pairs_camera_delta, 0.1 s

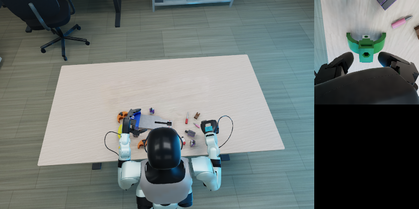R 300 156 1046, 35 34 87, -31 -83 45, 43, tips -13 55 128, -13 107 126, -47 42 56. L -76 81 959, 94 -28 19, -30 -95 7, 94, tips 19 25 124, 20 135 130, 46 40 54. Camera 1105, -2 -47 -88

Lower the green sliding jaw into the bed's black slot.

R: position x=-3 y=+4 z=+7 rotation rx=+1.9 ry=+5.4 rz=-3.5 grip=+7 thumb thumb_x=+0 thumb_y=+1 thumb_z=+0 index index_x=+0 index_y=-1 index_z=+0 middle middle_x=+0 middle_y=+0 middle_z=+0 | L: position x=+0 y=+0 z=+0
